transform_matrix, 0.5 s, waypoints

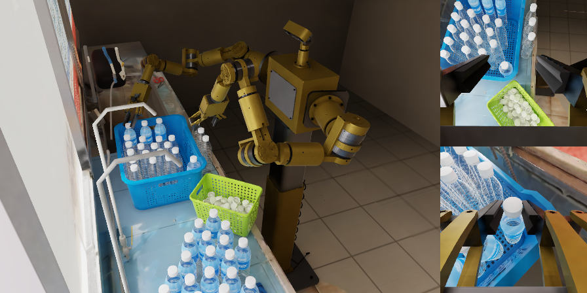R 698 -338 213, 51 57 -64, 74 -67 -1, 30. L 434 101 396, 4 -57 -82, -100 -8 0, 72. Camera 782 1238 1110, -28 -77 -56, -94 34 0
right matrix: 0.437 0.742 0.509 0.698 0.474 -0.671 0.570 -0.338 0.764 -0.008 -0.645 0.213; gripper: 0.030
left matrix: 0.062 -0.997 0.043 0.434 -0.816 -0.076 -0.573 0.101 0.574 0.001 -0.819 0.396; gripper: 0.072

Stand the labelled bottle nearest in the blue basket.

right matrix: 0.436 0.742 0.508 0.698 0.482 -0.670 0.565 -0.338 0.760 -0.002 -0.650 0.213; gripper: 0.054
left matrix: 0.062 -0.997 0.044 0.435 -0.816 -0.076 -0.573 0.101 0.575 0.000 -0.818 0.396; gripper: 0.076
